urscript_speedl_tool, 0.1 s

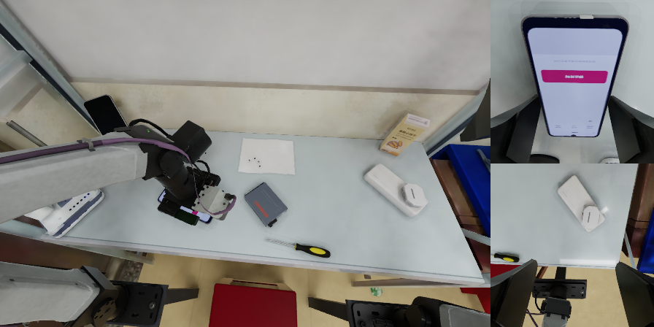R 378 241 196, 4 89 46, 100 -1 -7, 87. L -168 507 201, 13 99 -4, -40 2 -92, 75. Camera 541, -3 85 52, 100 3 0

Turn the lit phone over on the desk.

speedl(in_tool([0.000, 0.000, 0.000, 0.00, 0.00, 0.00]), a=5) # right
rq_move(0) # right
speedl(in_tool([0.005, 0.006, 0.022, -0.08, -0.02, -0.02]), a=5) # left
rq_move(155) # left
